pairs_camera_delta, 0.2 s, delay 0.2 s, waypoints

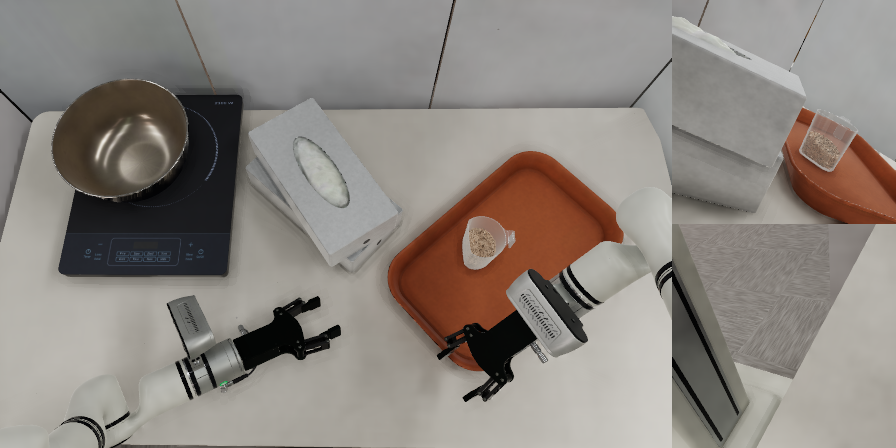R 178 210 745, -59 64 49, -46 -77 44, 60. L -24 146 805, 88 -33 35, 48 56 -68, 60. Camera 858, -3 -37 -93

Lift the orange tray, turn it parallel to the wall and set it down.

R: position x=+5 y=-4 z=+0 rotation rx=+1.8 ry=-0.1 rz=-0.7 grip=-35 | L: position x=+3 y=-1 z=+0 rotation rx=-1.4 ry=-0.4 rz=-0.7 grip=-34
